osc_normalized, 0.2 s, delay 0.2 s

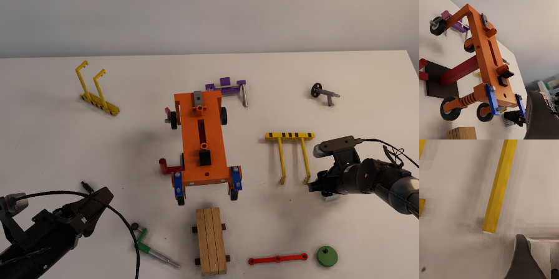R 395 -258 25, 41 9 -91, 21 -98 0, 36. L 259 188 269, 77 -59 -24, -19 -58 79, 24. Camera 15 26 813, 54 -2 -84, -3 -100 0

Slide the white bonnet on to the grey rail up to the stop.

[-0.007, -0.003, 0.116, 0.011, -0.001, -0.015, 1.00, 0.009, -0.056, 0.041, -0.056, 0.087, -0.005, 0.52]
